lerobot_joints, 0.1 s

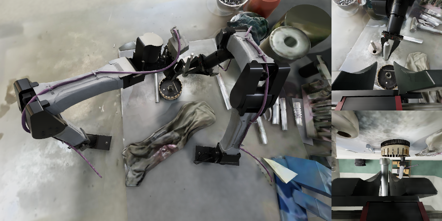R joints 5 134 110 -77 -46 74, 396 -148 114, -19 71 -68, -96 -28 -2, 22. L joints -47 113 89 -3 9 4, 374 -103 179, 49 -75 -44, -84 -55 0, 51. Camera 72 -93 654, 20 6 -98, 10 -99 -4
{"right_j1.pos": 4.8, "right_j2.pos": 133.7, "right_j3.pos": 110.1, "right_j4.pos": -76.9, "right_j5.pos": -46.3, "right_j6.pos": 73.9, "right_grip.pos": 26, "left_j1.pos": -46.9, "left_j2.pos": 112.7, "left_j3.pos": 89.2, "left_j4.pos": -3.1, "left_j5.pos": 8.9, "left_j6.pos": 4.4, "left_grip.pos": 58}

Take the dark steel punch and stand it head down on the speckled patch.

{"right_j1.pos": 4.8, "right_j2.pos": 133.7, "right_j3.pos": 110.1, "right_j4.pos": -77.0, "right_j5.pos": -46.3, "right_j6.pos": 73.7, "right_grip.pos": 0, "left_j1.pos": -47.8, "left_j2.pos": 117.3, "left_j3.pos": 94.4, "left_j4.pos": -4.1, "left_j5.pos": 7.6, "left_j6.pos": 3.9, "left_grip.pos": 57}
